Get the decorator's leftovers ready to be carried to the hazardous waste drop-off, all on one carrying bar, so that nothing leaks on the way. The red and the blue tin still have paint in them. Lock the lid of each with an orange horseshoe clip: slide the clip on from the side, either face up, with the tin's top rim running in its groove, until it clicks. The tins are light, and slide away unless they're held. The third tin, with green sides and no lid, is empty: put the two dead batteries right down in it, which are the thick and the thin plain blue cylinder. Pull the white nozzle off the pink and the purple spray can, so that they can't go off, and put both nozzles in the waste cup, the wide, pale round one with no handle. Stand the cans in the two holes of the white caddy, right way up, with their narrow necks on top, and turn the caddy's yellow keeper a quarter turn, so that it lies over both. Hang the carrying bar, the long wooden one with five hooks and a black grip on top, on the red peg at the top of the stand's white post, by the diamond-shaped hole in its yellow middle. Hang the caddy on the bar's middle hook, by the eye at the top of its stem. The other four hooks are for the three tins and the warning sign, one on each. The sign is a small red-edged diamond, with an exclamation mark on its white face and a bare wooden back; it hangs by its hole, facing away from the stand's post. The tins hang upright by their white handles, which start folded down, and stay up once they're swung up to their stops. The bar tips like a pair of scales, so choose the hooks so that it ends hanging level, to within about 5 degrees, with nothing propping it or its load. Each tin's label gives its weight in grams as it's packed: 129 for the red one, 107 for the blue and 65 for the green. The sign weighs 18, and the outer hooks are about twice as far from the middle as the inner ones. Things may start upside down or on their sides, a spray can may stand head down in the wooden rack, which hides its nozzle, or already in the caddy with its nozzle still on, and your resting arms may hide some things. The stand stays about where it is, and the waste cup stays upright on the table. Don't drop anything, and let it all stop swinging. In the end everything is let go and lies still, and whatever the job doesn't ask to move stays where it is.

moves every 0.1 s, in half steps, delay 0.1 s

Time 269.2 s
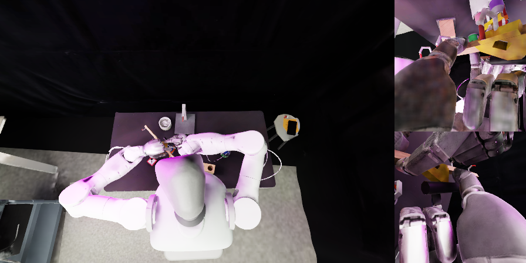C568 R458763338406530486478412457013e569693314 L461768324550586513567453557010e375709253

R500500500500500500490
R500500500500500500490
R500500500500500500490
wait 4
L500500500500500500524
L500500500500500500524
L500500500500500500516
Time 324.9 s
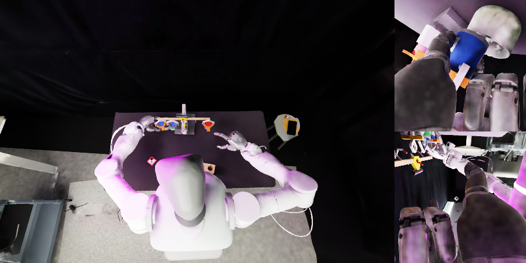C568 R537755340418551524525571434078e622705265 L440795379564577499501500600046e394730284

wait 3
L500500500500498500524
L500500500500498500524
L500500500500500500521
L500500500500500500505
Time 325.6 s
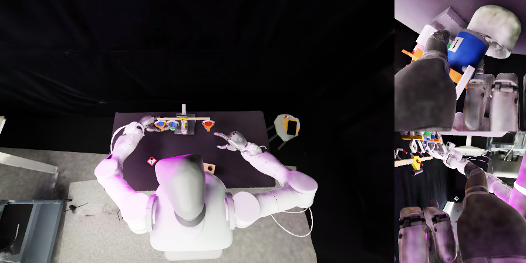C568 R537755340418551524525571434078e622705265 L439795379564577500500500600064e394730284

L501500498
hold
hold
L481476501
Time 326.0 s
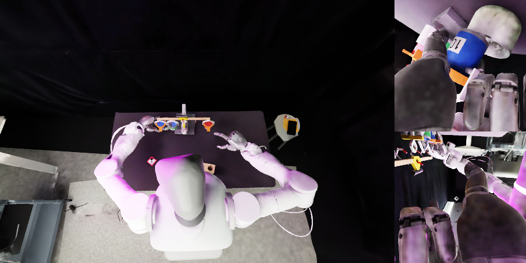C568 R537755340418551524525571434078e622705265 L440794379564577500500500600064e393729283

L462452501
L458450502
L465458500
L482476499
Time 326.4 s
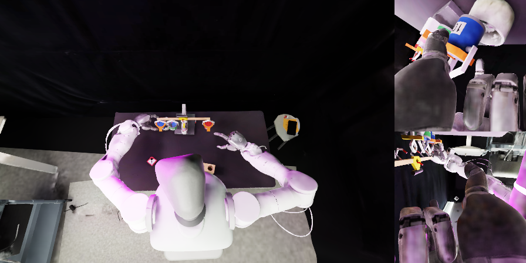C568 R537755340418551524525571434078e622705265 L432785379564577500500500600065e391726282

L496492499
hold
hold
hold
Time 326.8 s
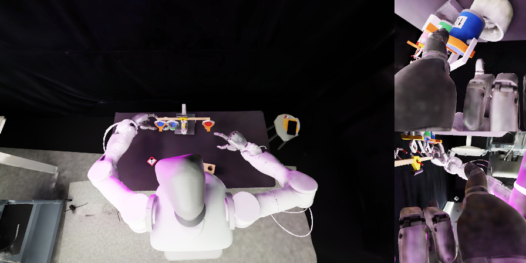C568 R537755340418551524525571434078e622705265 L432784379564577500500500600065e389724280

L475498484497500503507
L451496469496498505507
L435514466492494521500
L433534467484490533500
L452538444491504531500
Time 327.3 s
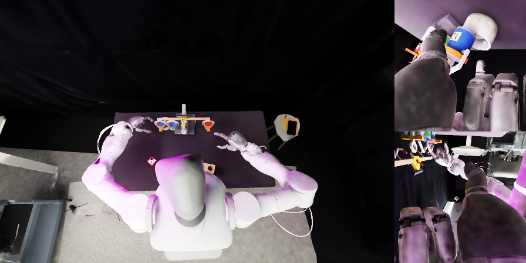C568 R537755340418551524525571434078e622705265 L420788372552585496495507600070e385721274

L473538417498522527500
L491532397504536520500
L507528387508544515500
L512528384509546511500
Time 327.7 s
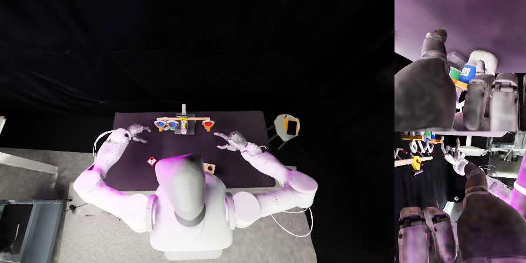C568 R537755340418551524525571434078e622705265 L418795352536593488519505598070e379718265

L512526383512548510500
L512524389510546509500
L513524393508544509500
L509518419508534507500
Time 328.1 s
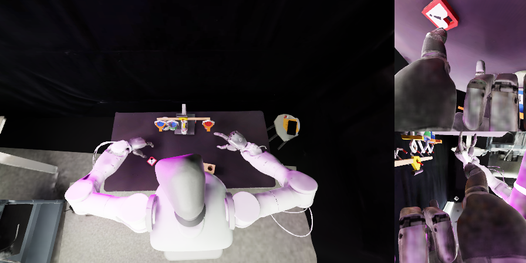C568 R537755340418551524525571434078e622705265 L421800328524596484552501586070e376715255

L506512443505522504500
L504506472502512501500
L500502492
hold
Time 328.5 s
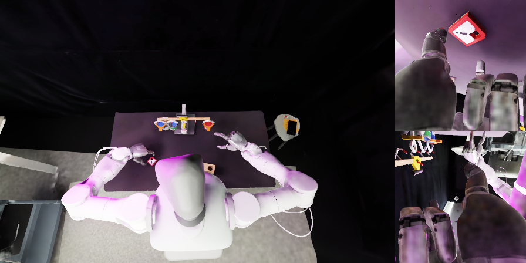C568 R537755340418551524525571434078e622705265 L421802321521596484560500580070e375714251

hold
hold
L505518497500500500489
L511534493500500500489
L513534491500500500495
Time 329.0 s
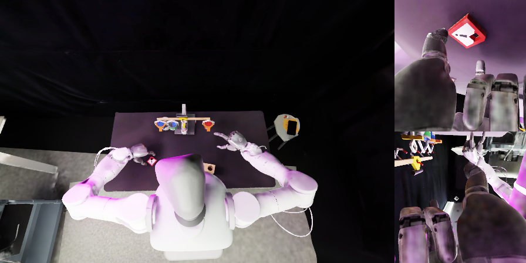C568 R537755340418551524525571434078e622705265 L422805320521596484560500580062e375714252

L510528495
L505520497
L502514499
L502512501
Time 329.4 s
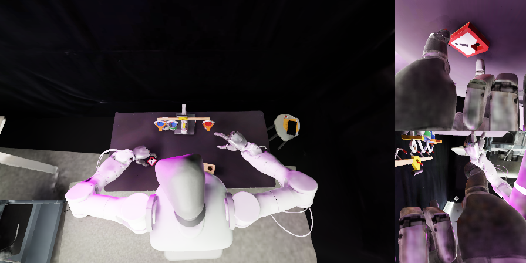C568 R537755340418551524525571434078e622705265 L424810319521596484560500580062e376716254

L502510501
L500506500
hold
hold
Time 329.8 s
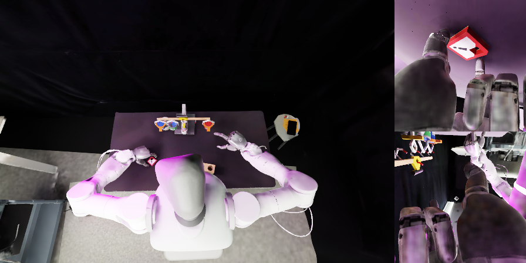C568 R537755340418551524525571434078e622705265 L424811319521596484560500580062e376717254

hold
L500500500500500500460
L500500500500500500460
L500500500500500500460
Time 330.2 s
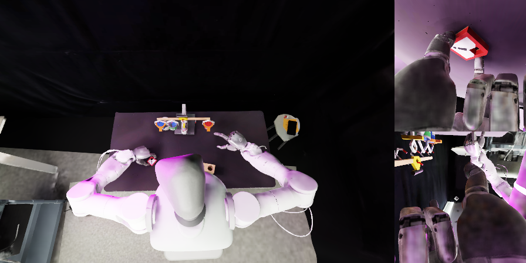C568 R537755340418551524525571434078e622705265 L424811319521596484560500580046e376717254

L500500500500500500460
L500500500500500500460
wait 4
L506474502504500501490
L509448505506502502490
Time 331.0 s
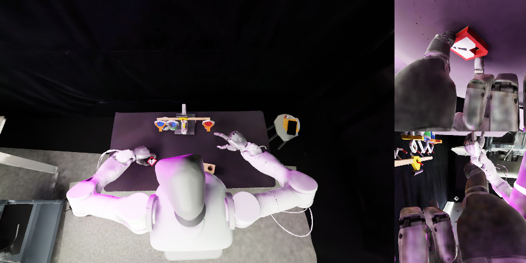C568 R537755340418551524525571434078e622705265 L425809319521597485560499580046e376716254

L534442525519506506490
L563448540533512508490
L583446550541516508490
L592442555547518510490
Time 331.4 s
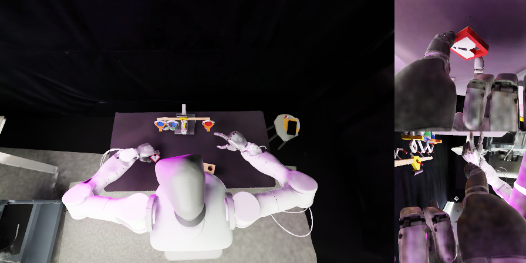C568 R537755340418551524525571434078e622705265 L436798326515599505567486573046e375714253

L596440556549518510490
L596440556549518510490
L596440556547518510490
L596440556547518510490
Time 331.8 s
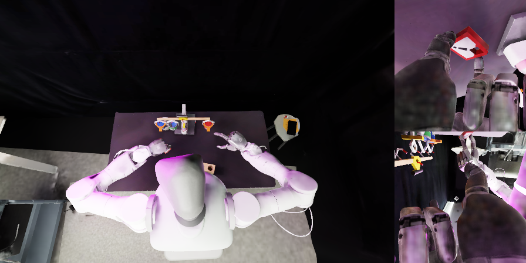C568 R537755340418551524525571434078e622705265 L457785338510592538577468555045e379711264

L595438558549520510490
L599430567558522515490e635302678
L599426575558520522490e654326655
L595428574553516524490e644384606
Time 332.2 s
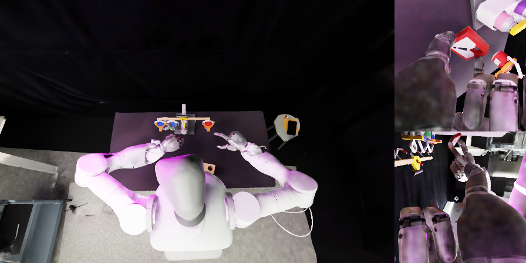C568 R537755340418551524525571434078e622705265 L477773350511575565585459532045e395692287

L600452555523504521490
L601472545498490520490
L581484530489486517490
L559494520483484516490
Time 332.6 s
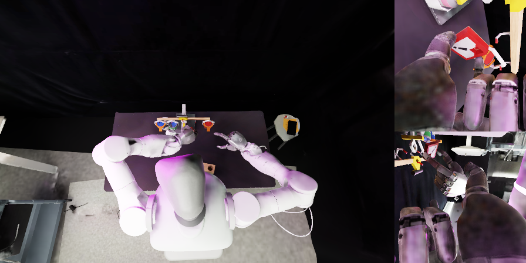C568 R537755340418551524525571434078e622705265 L497766360498572570590471533045e416680301

L530498511489490509490
L510500501e501508504
Le489510501
hold
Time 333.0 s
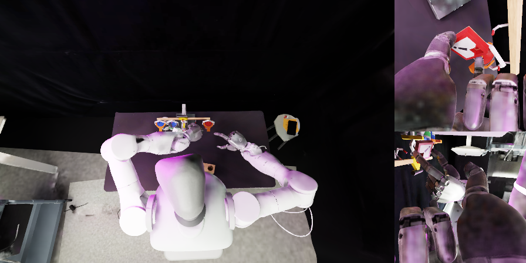C568 R537755340418551524525571434078e622705265 L500766361492575566589476538045e422680303

hold
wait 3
L500500515
L499500531501500498490
L500500534
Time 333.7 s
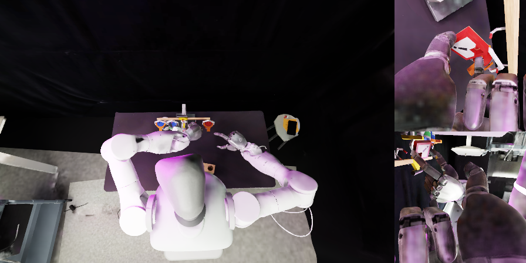C568 R537755340418551524525571434078e622705265 L500766365492575566589475539045e422681304

L501500532499500498490
L502504528
L503506524
L503510520508502500490
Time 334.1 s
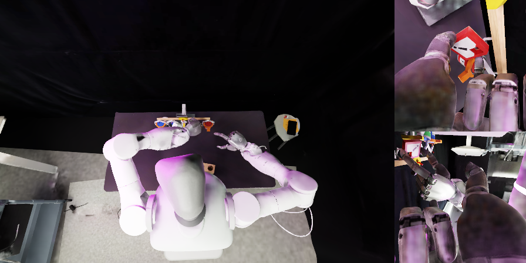C568 R537755340418551524525571434078e622705265 L500766371492575566589475539045e424683305

L503512520514502502490
L500518513519500506490
L498520508527500508490
L495520503515500505490
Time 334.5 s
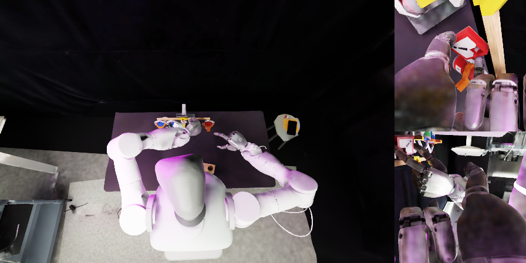C568 R537755340418551524525571434078e622705265 L500769374490564576590472534044e426685307

L492520500
L496510501
hold
hold
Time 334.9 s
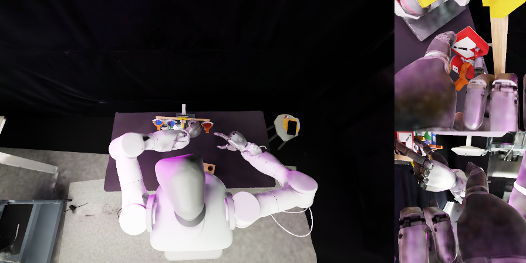C568 R537755340418551524525571434078e622705265 L499772374490563577590473534044e427687307

hold
hold
hold
hold
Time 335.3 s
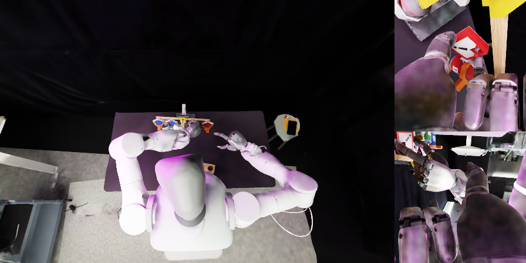C568 R537755340418551524525571434078e622705265 L499772374490563577590473534044e427687307

hold
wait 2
L500500500500500500523
L500500500500500500523
L500500500500500500520
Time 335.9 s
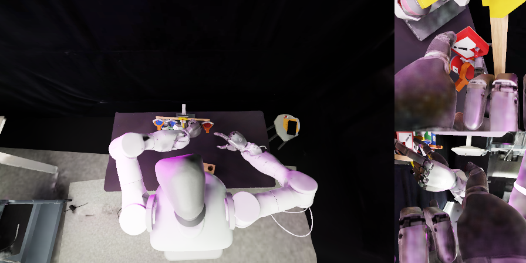C568 R537755340418551524525571434078e622705265 L499772374490563577590472534059e427687307

hold
hold
hold
hold
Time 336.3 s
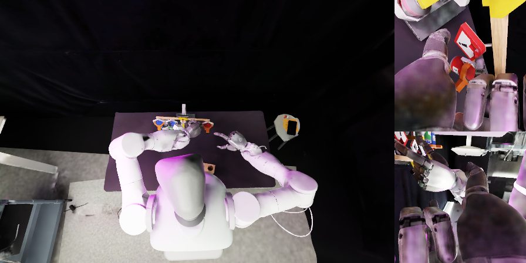C568 R537755340418551524525571434078e622705265 L499772374490563577590472534061e427686307

L501484482
L505468462
L503466463
L503472470
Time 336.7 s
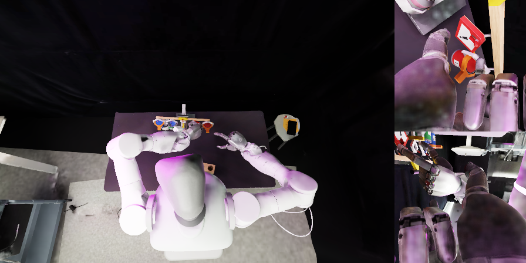C568 R537755340418551524525571434078e622705265 L500767368490563577590472534061e425684306

L501484484
L499496498
hold
hold
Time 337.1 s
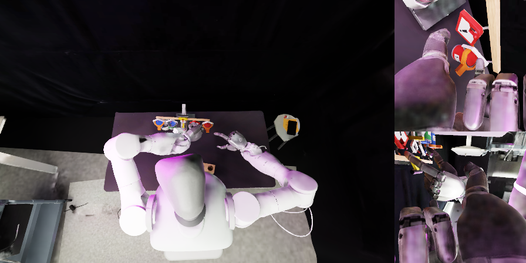C568 R537755340418551524525571434078e622705265 L500765366490563577590472534061e423681304

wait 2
L499492475
L498482449
L483486451494496492500
L469494457486494483500e433516478
L451504462475488472500e406532466
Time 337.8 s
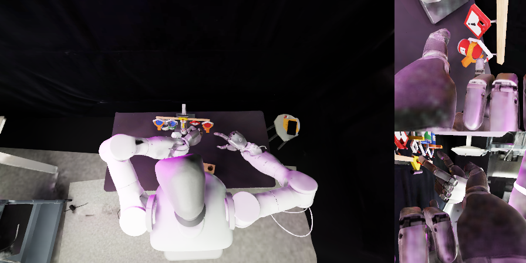C568 R537755340418551524525571434078e622705265 L497763356492567574587469537061e416681300

L436512464467484463500
L428514462462482459500
L424516461460480459500
L427514464462480459500e408548418
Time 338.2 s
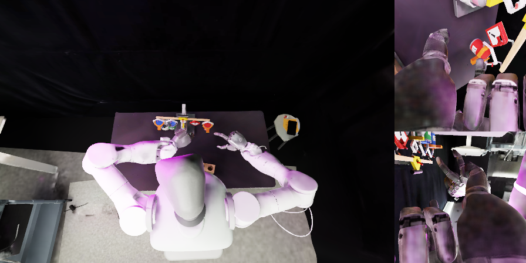C568 R537755340418551524525571434078e622705265 L482766347506585552570459558061e397688289

L433512465465482463500e419550415
L449508474475488472500
L464506481483492480500
L482504490491494489500
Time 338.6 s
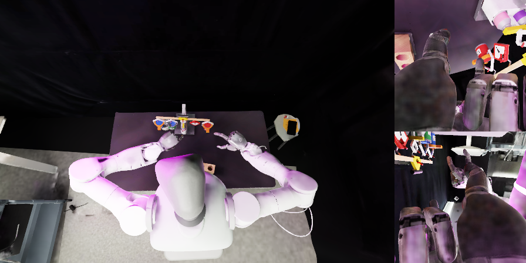C568 R537755340418551524525571434078e622705265 L471768342521591536555459573061e384694277

L496500499
hold
hold
hold
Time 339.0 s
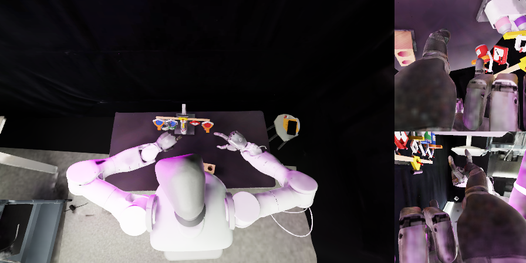C568 R537755340418551524525571434078e622705265 L471769341522591535554459574061e383695275

hold
hold
hold
hold
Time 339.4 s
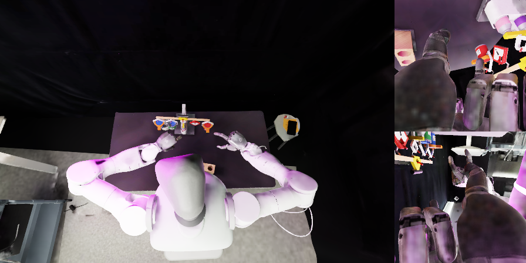C568 R537755340418551524525571434078e622705265 L471768341522591535553459574061e383695275

hold
hold
hold
hold
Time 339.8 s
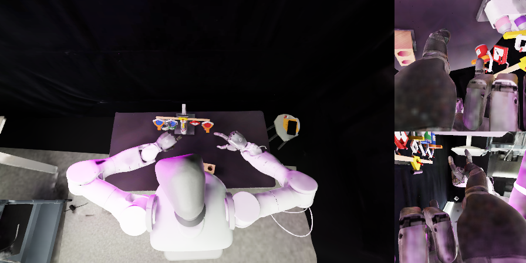C568 R537755340418551524525571434078e622705265 L471768341522591535553459574061e383695275

hold
hold
hold
hold
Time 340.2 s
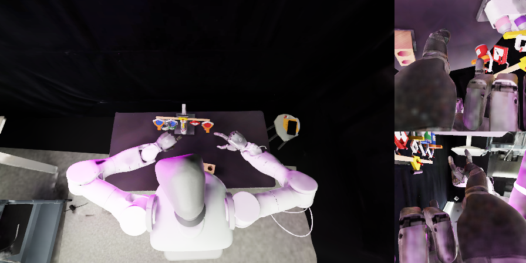C568 R537755340418551524525571434078e622705265 L471768341522591535553459574061e383695275

done
